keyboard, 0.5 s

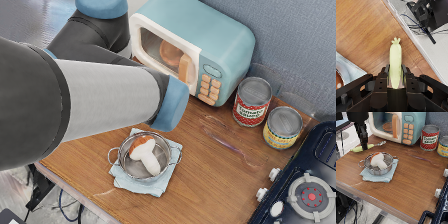R -100 816 507, 0 100 0, -26 0 96, 20. Camera 847, 0 86 51, 100 0 0

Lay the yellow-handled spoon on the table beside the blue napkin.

> r1 z19
